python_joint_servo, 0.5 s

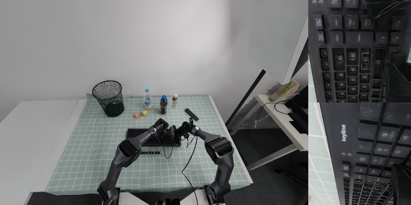R joints 19 107 -64 37 39 77, 343 -87 38, 12 41 -90, -98 -7 -17, 0. L joints -46 124 -102 1 70 46, 316 -14 58, 2 -1 -100, -100 3 -2, 13. Camera -85 46 918, 67 -1 -74, -3 -100 0
right.servo_j([0.330, 1.872, -1.121, 0.641, 0.679, 1.348])
right.gripper.move(0.000)
left.servo_j([-0.801, 2.161, -1.780, 0.024, 1.229, 0.797])
left.gripper.move(0.013)

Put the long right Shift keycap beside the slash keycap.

right.servo_j([0.322, 1.905, -1.083, 0.614, 0.675, 1.345])
left.servo_j([-0.966, 2.112, -1.572, 0.022, 1.123, 0.634])
left.gripper.move(0.000)
